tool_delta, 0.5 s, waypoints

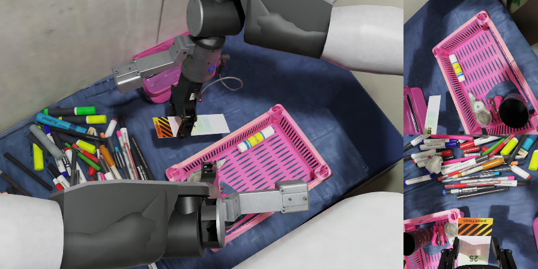R -49 754 309, -25 92 -30, -29 23 93, 51. L 23 735 188, 13 88 46, 11 45 -89, 27. Camera 900, 0 94 35, 100 0 0

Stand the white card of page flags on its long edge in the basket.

R520476467520528500486 L490477492522504535499
